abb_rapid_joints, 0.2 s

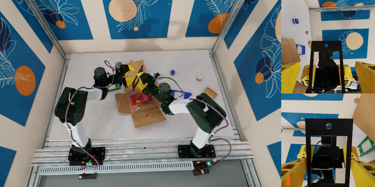R joints 38 99 39 62 -8 90, 363 2 205, 70 71 4, 3 2 -100, 71. L joints -17 107 53 56 58 -90, 392 41 207, 26 -96 1, -2 1 100, 92. Camera -170 -9 956, 50 1 -86, -2 -100 -2
T_ROB_R: MoveAbsJ [37.8,98.6,39.1,62.2,-8.4,89.6], vmax, fine, tool0;
T_ROB_R: g_MoveTo 71.2;
T_ROB_L: MoveAbsJ [-16.6,107.1,52.7,55.7,58.3,-89.8], vmax, fine, tool0;
T_ROB_L: g_MoveTo 92.2;

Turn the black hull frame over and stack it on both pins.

T_ROB_R: g_MoveTo 60.4;
T_ROB_L: MoveAbsJ [-18.1,108.0,54.2,54.6,56.9,-89.5], vmax, fine, tool0;
T_ROB_L: g_MoveTo 93.0;
